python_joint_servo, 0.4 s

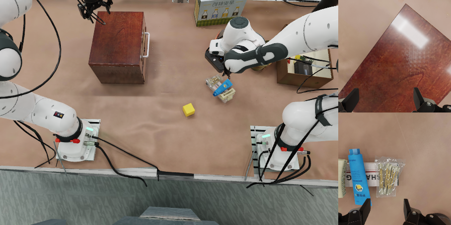R joints -13 3 54 -143 -7 145 -82, 354 -227 115, 1 -2 -100, 79 62 -1, 58. L joints -16 -8 0 -120 -2 110 -54, 488 382 331, 0 0 -100, 63 -77 0, 88. Camera -248 27 1080, 34 2 -94, 4 -100 0
right.servo_j([-0.235, 0.055, 0.939, -2.504, -0.129, 2.536, -1.430])
right.gripper.move(0.058)
left.servo_j([-0.271, -0.141, 0.003, -2.091, -0.030, 1.915, -0.944])
left.gripper.move(0.088)

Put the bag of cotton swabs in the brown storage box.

right.servo_j([-0.235, 0.080, 0.937, -2.493, -0.132, 2.547, -1.430])
